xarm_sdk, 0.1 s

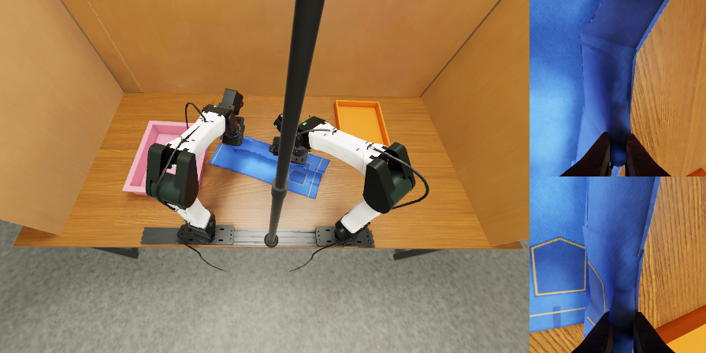R 291 -85 144, 37 -12 -92, 91 -17 38, 11. L 361 146 156, 42 -12 -90, 89 -13 43, 11. Camera -177 48 854, 46 -1 -89, 1 -100 2
right.set_servo_cartesian([291.1, -84.6, 143.8, 157.5, 2.5, 78.5])
right.set_gripper_position(103)
left.set_servo_cartesian([361.1, 146.2, 155.5, 154.4, 3.0, 80.2])
left.set_gripper_position(100)

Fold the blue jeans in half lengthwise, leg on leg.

right.set_servo_cartesian([270.4, -82.9, 144.3, 150.2, 1.3, 74.6])
right.set_gripper_position(0)
left.set_servo_cartesian([332.9, 157.8, 141.4, 150.1, 1.8, 77.1])
left.set_gripper_position(0)
